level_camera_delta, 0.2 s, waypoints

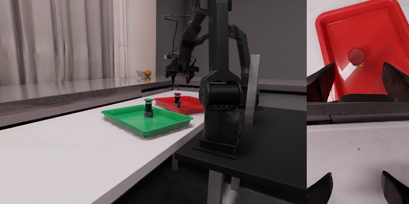R 110 70 1263, -43 84 33, 60 -1 80, 65. L 134 79 946, -5 85 53, 100 0 10, 66. Camera 224, 0 19 98, 100 -1 0

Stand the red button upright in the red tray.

R500500500500500500501 L500491488498500500501
